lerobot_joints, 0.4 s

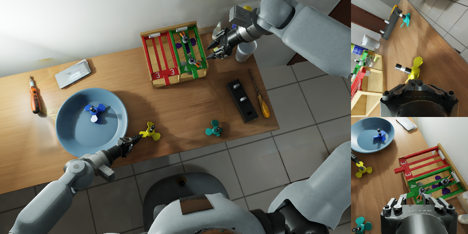R joints -119 -51 68 83 78 -22 -50, 563 -166 267, 15 48 -86, 95 -30 0, 36. L joints 78 -13 5 -114 23 -16 4, 353 141 44, 41 -75 -52, -58 23 -79, 3. Camera 160 34 1109, 22 -4 -97, -19 -98 0
{"right_j1.pos": -119.3, "right_j2.pos": -51.5, "right_j3.pos": 67.9, "right_j4.pos": 82.7, "right_j5.pos": 77.8, "right_j6.pos": -21.5, "right_j7.pos": -50.1, "right_grip.pos": 35, "left_j1.pos": 78.3, "left_j2.pos": -13.0, "left_j3.pos": 5.4, "left_j4.pos": -114.3, "left_j5.pos": 22.9, "left_j6.pos": -15.9, "left_j7.pos": 4.1, "left_grip.pos": 3}

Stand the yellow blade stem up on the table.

{"right_j1.pos": -119.3, "right_j2.pos": -51.5, "right_j3.pos": 67.9, "right_j4.pos": 82.7, "right_j5.pos": 77.8, "right_j6.pos": -21.5, "right_j7.pos": -50.1, "right_grip.pos": 35, "left_j1.pos": 79.6, "left_j2.pos": -13.9, "left_j3.pos": 3.5, "left_j4.pos": -114.0, "left_j5.pos": 23.2, "left_j6.pos": -16.3, "left_j7.pos": 5.1, "left_grip.pos": 22}
